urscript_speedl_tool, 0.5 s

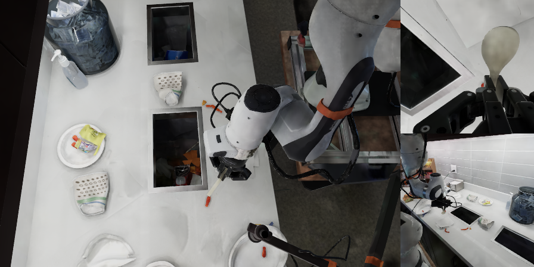R 66 829 188, -17 96 -23, 80 0 -60, 10. Camera 904, 0 93 36, 100 0 0

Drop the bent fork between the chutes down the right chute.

speedl(in_tool([0.080, -0.066, -0.032, 0.00, 0.06, 0.01]), a=5)
rq_move(255)
